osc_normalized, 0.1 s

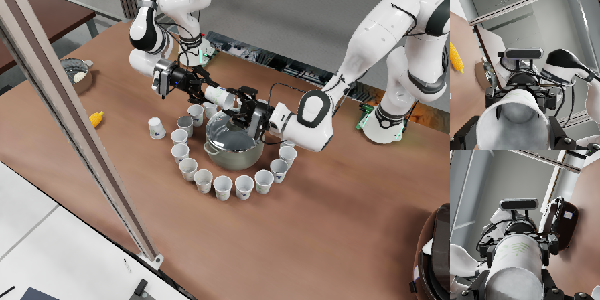R 491 -36 371, -1 100 -1, 34 -1 -94, 56. L 497 17 372, 2 -100 0, -34 -1 94, 72. Camera 1142 422 1090, -51 -33 -80, -53 85 -1

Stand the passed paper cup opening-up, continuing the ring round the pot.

[0.000, 0.000, 0.000, 0.000, 0.000, 0.000, 0.47, 0.000, 0.000, 0.000, 0.000, 0.000, 0.000, 0.29]
